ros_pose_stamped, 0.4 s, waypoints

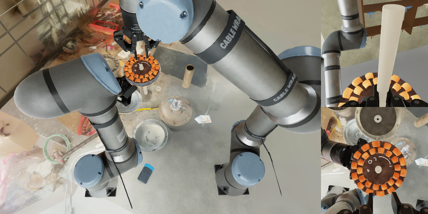R 262 91 553, 7 1 -100, 18 -98 1, 30. L 295 96 407, -7 -83 55, 100 -7 1, 13. Camera -181 44 973, 52 -2 -85, -1 -100 1
right_pose: {position: {x: 0.2620, y: 0.0915, z: 0.5525}, orientation: {x: -0.995, y: -0.090, z: -0.038, w: 0.000}}
right_gripper: {position: 0.0297}
left_pose: {position: {x: 0.2952, y: 0.0962, z: 0.4074}, orientation: {x: 0.351, y: 0.318, z: -0.643, w: 0.602}}
left_gripper: {position: 0.0128}

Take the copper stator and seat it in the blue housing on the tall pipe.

right_pose: {position: {x: 0.2927, y: 0.1009, z: 0.5034}, orientation: {x: -0.996, y: -0.087, z: 0.001, w: -0.017}}
right_gripper: {position: 0.0295}
left_pose: {position: {x: 0.2949, y: 0.0956, z: 0.4106}, orientation: {x: 0.343, y: 0.320, z: -0.646, w: 0.602}}
left_gripper: {position: 0.0005}
